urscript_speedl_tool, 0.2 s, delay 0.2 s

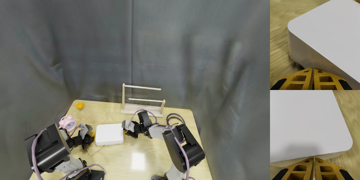R -40 761 334, -81 58 11, 7 -10 99, 0. L -239 775 308, 70 49 51, 66 -20 -72, 0. Camera 808, 3 73 68, 100 -3 0

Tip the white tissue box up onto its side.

speedl(in_tool([0.007, 0.001, -0.003, -0.01, 0.01, 0.00]), a=5) # right
rq_move(255) # right
speedl(in_tool([0.003, -0.001, -0.003, 0.00, 0.00, 0.00]), a=5) # left
rq_move(255) # left
